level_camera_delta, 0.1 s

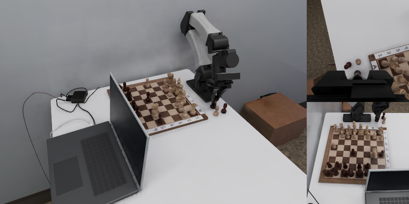R 283 589 767, 4 88 -47, -99 0 -10, 18. Camera 644, 0 62 78, 100 0 0

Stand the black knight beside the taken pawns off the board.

R500500500500500500488
